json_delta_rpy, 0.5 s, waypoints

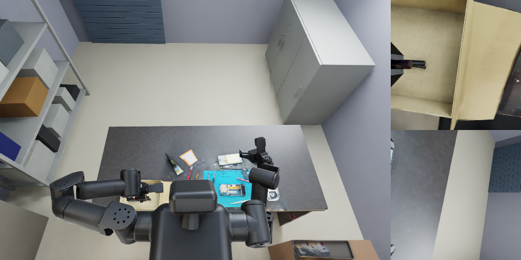R 464 -323 219, 79 23 -57, 29 -96 1, 107. L 217 269 73, 4 -1 -100, -99 -12 -4, 12. Camera -127 -1 1329, 54 -1 -84, 0 -100 2

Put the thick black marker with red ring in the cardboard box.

{"left": {"position": {"x": -18.5, "y": 9.7, "z": -52.6}, "rotation": {"roll": 0.2, "pitch": 1.8, "yaw": -2.3}, "grip": 0.00}}
